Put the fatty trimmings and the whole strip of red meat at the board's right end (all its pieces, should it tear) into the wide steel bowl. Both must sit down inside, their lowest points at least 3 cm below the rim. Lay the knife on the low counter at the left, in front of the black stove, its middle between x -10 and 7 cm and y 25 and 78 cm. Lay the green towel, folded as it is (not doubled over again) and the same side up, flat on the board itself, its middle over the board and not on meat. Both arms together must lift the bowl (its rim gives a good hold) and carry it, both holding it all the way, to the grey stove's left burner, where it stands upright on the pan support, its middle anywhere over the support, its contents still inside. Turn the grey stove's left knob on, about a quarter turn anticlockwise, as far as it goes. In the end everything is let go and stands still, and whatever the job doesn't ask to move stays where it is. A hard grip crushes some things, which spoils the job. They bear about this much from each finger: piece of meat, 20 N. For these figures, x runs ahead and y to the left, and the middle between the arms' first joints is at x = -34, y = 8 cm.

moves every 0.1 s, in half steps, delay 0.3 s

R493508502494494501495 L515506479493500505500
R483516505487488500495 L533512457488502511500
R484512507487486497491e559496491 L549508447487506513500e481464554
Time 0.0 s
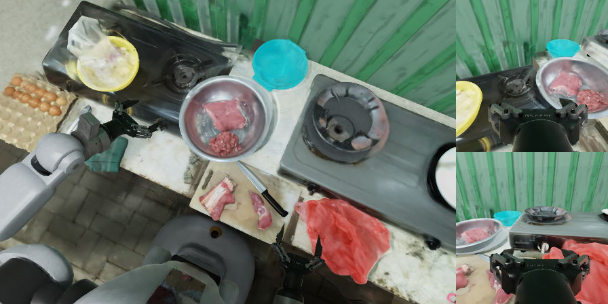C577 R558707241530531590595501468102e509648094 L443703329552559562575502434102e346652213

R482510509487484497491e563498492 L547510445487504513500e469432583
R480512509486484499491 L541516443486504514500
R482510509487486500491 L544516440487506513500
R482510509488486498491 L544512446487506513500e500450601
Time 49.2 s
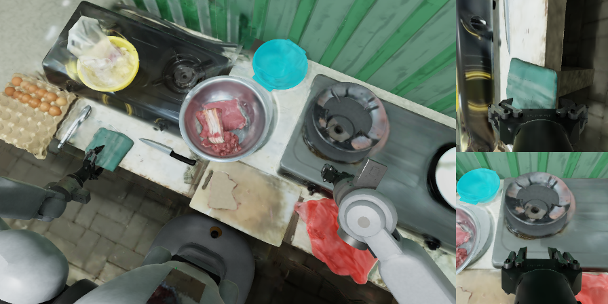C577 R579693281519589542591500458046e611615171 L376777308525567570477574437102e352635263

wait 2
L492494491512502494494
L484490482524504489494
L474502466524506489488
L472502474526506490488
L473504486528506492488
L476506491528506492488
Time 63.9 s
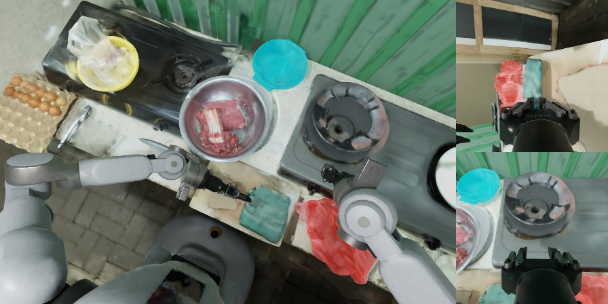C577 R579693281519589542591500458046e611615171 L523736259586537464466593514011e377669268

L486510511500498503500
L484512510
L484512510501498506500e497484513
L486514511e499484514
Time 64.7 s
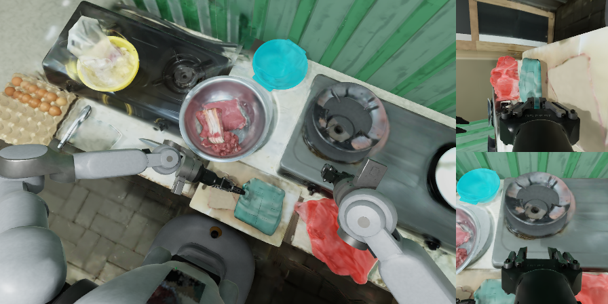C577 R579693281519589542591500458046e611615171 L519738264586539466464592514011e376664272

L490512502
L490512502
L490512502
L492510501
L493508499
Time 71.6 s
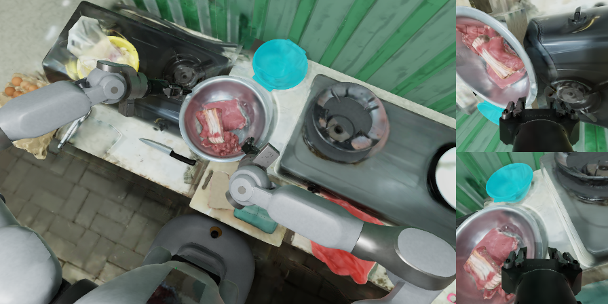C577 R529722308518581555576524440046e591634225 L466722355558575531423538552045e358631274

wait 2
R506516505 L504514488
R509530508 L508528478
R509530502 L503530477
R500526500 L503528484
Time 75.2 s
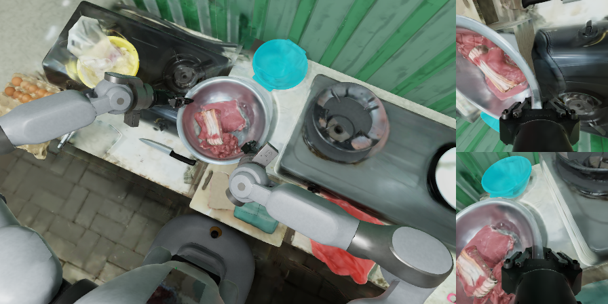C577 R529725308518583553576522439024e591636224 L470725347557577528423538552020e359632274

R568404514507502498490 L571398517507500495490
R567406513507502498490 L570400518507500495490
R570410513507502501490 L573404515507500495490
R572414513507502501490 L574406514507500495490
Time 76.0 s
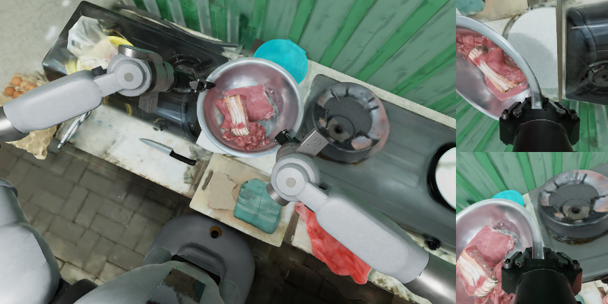C577 R551695308518583553576523439023e604620207 L492695347557577529423538552020e367633283

R565466512 L566456510504498495490e545490534
R579466510507502498490 L582458510505500494490e555490540
R576474511507502501490 L579464510504500495490
R578480509506502499490e512508450 L578472509
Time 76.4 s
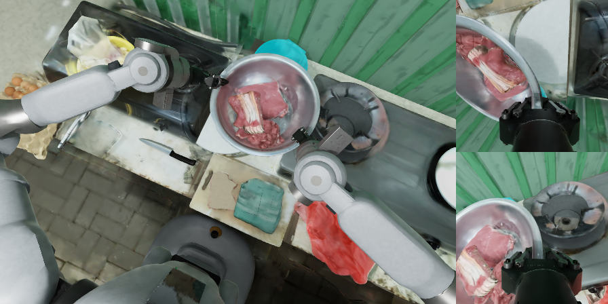C577 R562690307518583553576523439023e607617199 L502691347556577529423537552021e376635289

R578478509506502499490e508510455 L578472509502500494490
R576480511506502499490 L576474508504498495490
R579480510507502498490 L576472508
R579480510507502498490 L579472508e564488526
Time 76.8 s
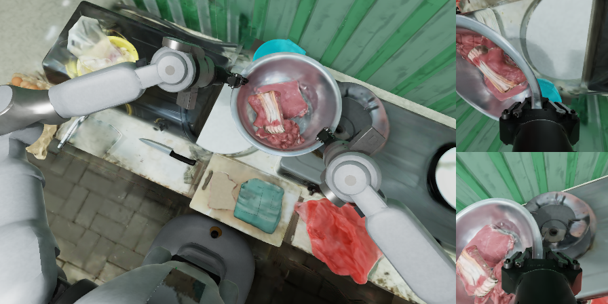C577 R576689307518583553576523439023e609616189 L517689347557577529423537552020e388635295

R578480509506502499490 L579472508e563484523
R578478509 L579472508
R579476510505502497490e500508474 L579472508
R579476510505502497490e501510477 L579472508
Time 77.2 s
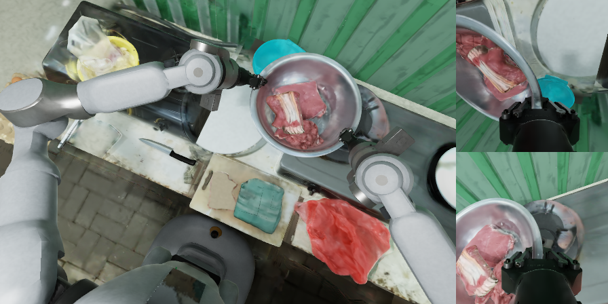C577 R590689306518583554576523439023e611617182 L531689346557577530423536552020e400636300

R578480509506502499490 L577472506
R578480509506502499490 L577472506
R578480509507502498490 L579472508
R578480509507502498490 L579474508
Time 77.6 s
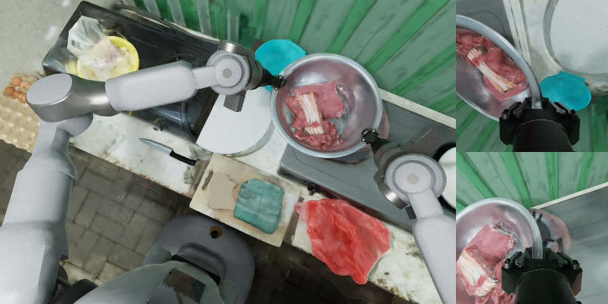C577 R605689306518583553576523439023e611618177 L546689346557577530423536552020e414636303

R576484508 L577476506e567480503
R571490508 L570484506e560482500
R565496509 L565490506
R553504507 L556498504
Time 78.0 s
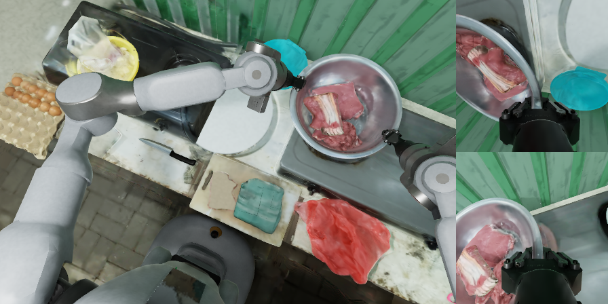C577 R619689306518582554576523439023e611618175 L560689346557577530423536552020e428636303

R548506508 L547500505
R529508508 L529502506
R516506508 L516502505
R510506510e501488508 L511500506
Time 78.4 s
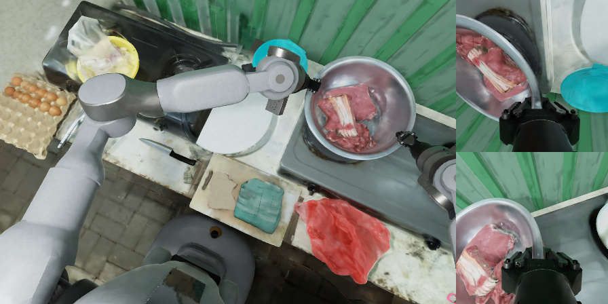C577 R630693305518582554576524439023e611618174 L571693346557576531423536553020e438636302

R510508510e501486508 L509506505
R506504505501500498525 L504506501498500499528e502492501
R503502503500500497525 L503506497498500499528e500490503
R502500501500500497521 L502500501500500500523
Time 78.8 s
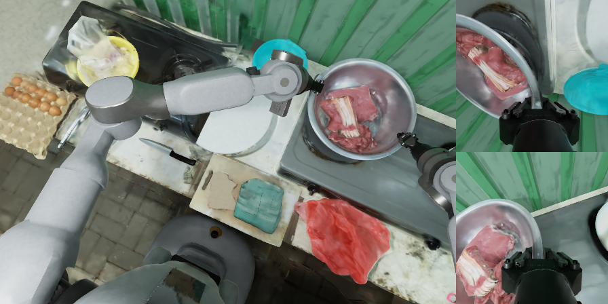C577 R632696306518581556575525439023e611618175 L573695347558575532423537552020e441637302

R499494507503498500506 L502486510501498498507
R496492507 L502486510
R499494504 L502488507
R499494504 L502490507
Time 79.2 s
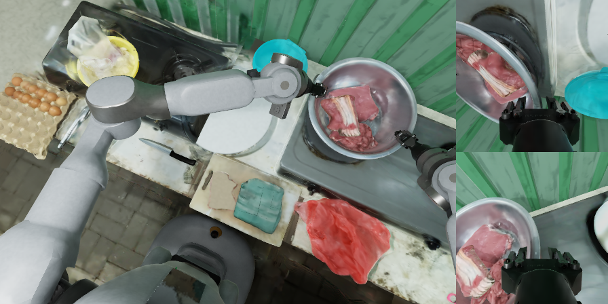C577 R633697306519581555575524439047e611617176 L574697345558576530424537553046e441636302

R502480501 L496478507
R504466498 L491466508
R512444494 L484446513
R513432493 L479438516
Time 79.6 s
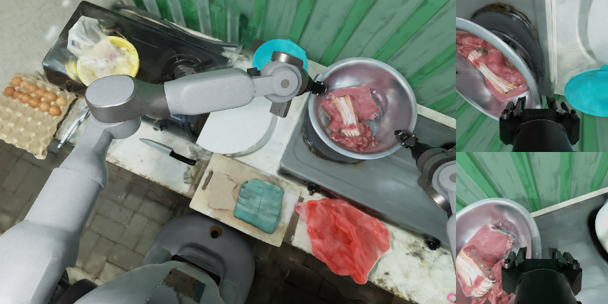C577 R633697306519581555576524439047e611617176 L574696346558575531424537553047e441636302

R510452498 L488458511
R502482501 L496486505
L498504496
L498504496
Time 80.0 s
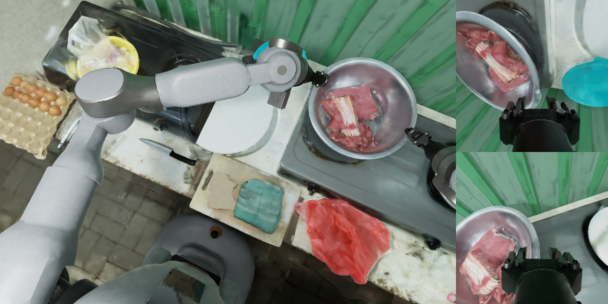C577 R635688305518581555576524439047e611615173 L571687348558575531423538552047e438632303

L497504497
L497504500
L497504500
hold
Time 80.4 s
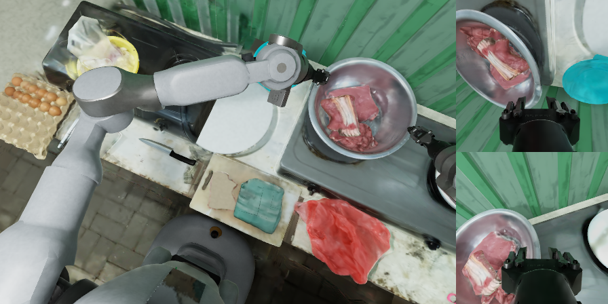C577 R635685305519581556576524440047e611615173 L571685349558575531424538552047e438631304

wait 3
R493490474 L477488494
R488480449 L453478488
R480478440 L445468486
R470482442 L448466478
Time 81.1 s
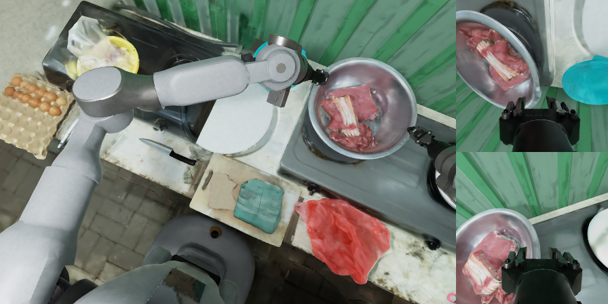C577 R635685304518581556576524440047e611615171 L569685348558575531423537552047e436631304

R461492447502496494480 L448464478
R458498450503494490480 L447464480
R448508453502492488486 L472474487
R448514453502492488500 L497486495
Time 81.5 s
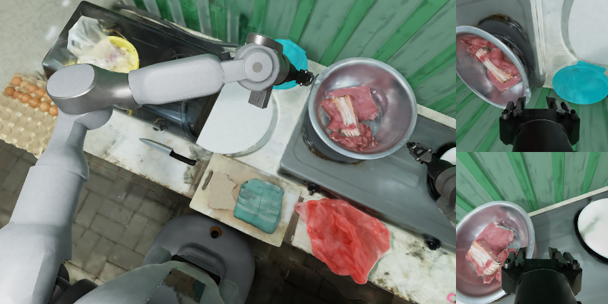C577 R631682292519581556576524440044e610614159 L557681346557576531423537552047e425630305

R444516454503492490500 L505492497
R444518454503492490500 L506492499
R444518454502492491500 L504494501e500486503
R444518454502492491500 L503496500e497484503
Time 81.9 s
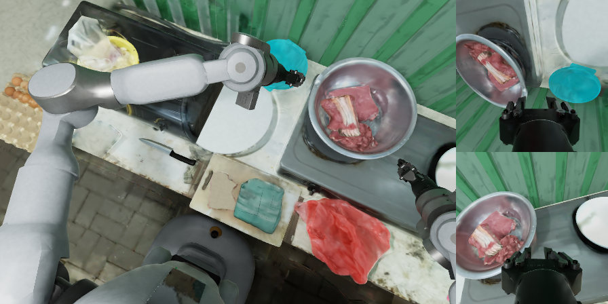C577 R623683283523578558580519443027e608614149 L551678344558576531423537552047e418629305

R446516456503492490500
R444518454502492491500
R444518454502494491500
R444516454502494491500
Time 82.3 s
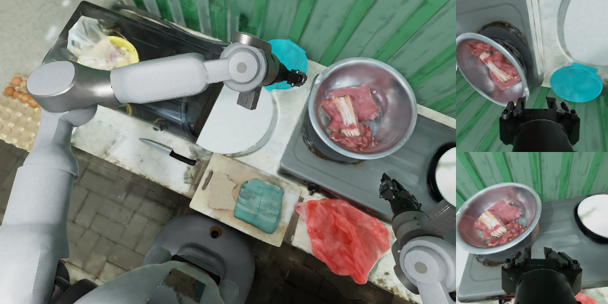C577 R612686273526574562585513448027e603614138 L552677344558575531424538552047e419628305

R443520456500492490500
R446522459502492488500
R444528462503492490500
R442534463502492491500
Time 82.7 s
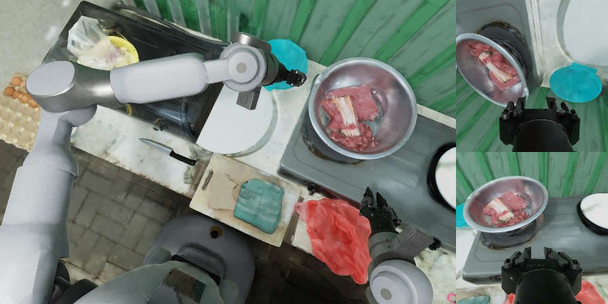C577 R602689264529571565588507453027e599614130 L552677344558575531423537552047e419627305

R441542468501494493500
R443544474501494493500
R441550483499494494500
R443552487499494494500
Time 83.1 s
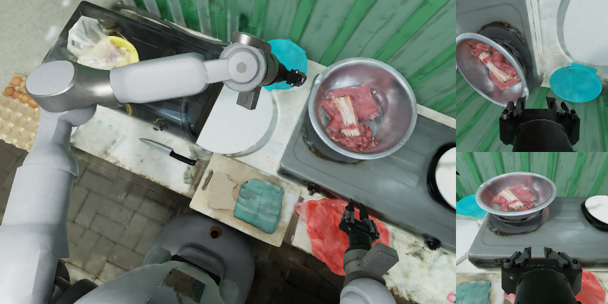C577 R591694257532566568590501457027e598612127 L552677344558575531423537552047e419627305

R444556493499492494500 Le497488500
R447558495499494494500 Le496488502
R471538497
R474534497500496497500
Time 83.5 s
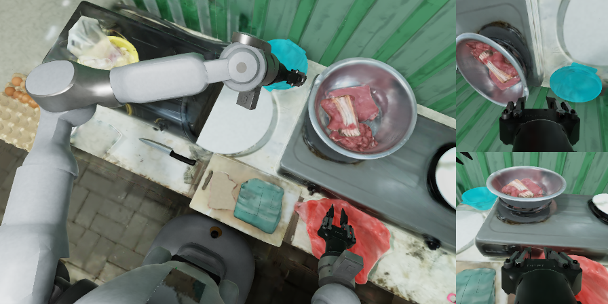C577 R583701255533563570592496460027e601614133 L552677344558575531423538552047e419627305

R476534501502496494500
R470540499e508540535
R486524499e501528514
R490518500500500497500
